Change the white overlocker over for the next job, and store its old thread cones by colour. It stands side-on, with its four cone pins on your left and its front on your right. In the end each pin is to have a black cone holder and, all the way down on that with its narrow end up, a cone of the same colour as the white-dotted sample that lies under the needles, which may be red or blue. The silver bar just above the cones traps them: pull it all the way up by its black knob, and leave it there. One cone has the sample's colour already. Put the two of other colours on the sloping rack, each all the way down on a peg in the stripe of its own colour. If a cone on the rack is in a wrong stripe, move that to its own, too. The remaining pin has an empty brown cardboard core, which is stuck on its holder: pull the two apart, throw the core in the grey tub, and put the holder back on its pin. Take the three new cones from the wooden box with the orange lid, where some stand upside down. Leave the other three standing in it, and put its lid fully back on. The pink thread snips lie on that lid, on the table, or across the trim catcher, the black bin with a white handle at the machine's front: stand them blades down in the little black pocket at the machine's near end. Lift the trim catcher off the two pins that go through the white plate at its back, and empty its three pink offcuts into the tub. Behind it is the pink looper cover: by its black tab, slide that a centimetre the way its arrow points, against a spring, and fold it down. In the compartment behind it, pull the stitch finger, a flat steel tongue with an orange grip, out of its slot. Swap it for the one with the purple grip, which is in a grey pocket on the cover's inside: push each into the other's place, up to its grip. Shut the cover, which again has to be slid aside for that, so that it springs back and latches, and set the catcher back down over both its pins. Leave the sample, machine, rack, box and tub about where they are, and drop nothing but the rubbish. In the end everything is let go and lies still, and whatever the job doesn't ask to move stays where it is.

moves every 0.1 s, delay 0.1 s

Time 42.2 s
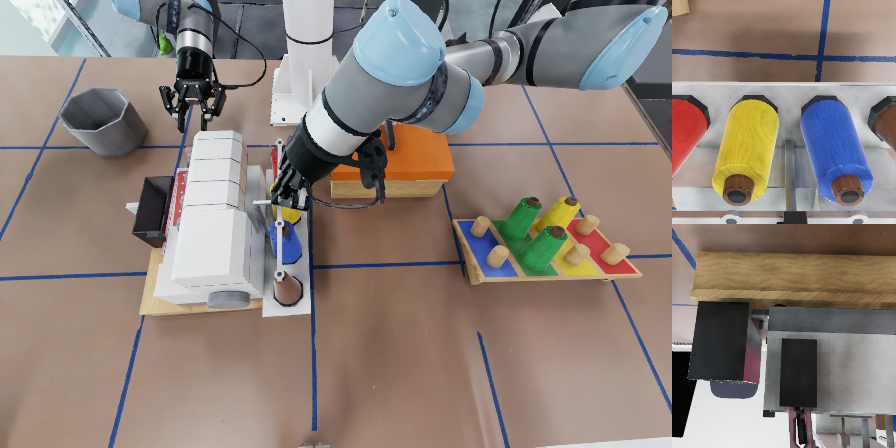C566 R427624361506525404600504508045 L479609312451587496509500400017

L500430500
L500427500
L500428500
L500430500
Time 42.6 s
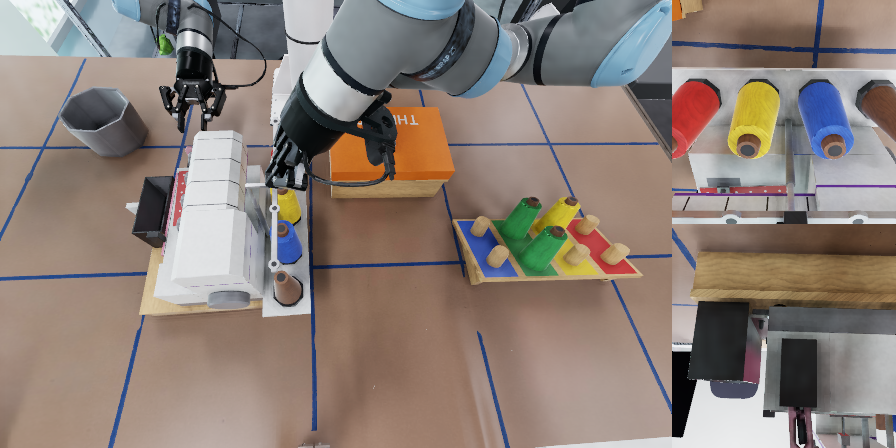C566 R427624361506525404600504508045 L479594312451587496509501400017

L500444500
L500457500
L500468500
L500476500
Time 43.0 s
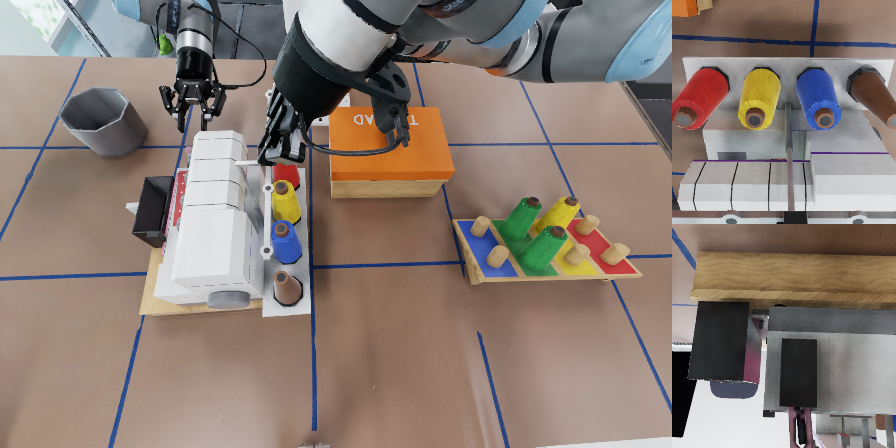C566 R427624361506525404600504508045 L479580312451587496509501400017

L500480500
L500482500
L500486500
L500489500
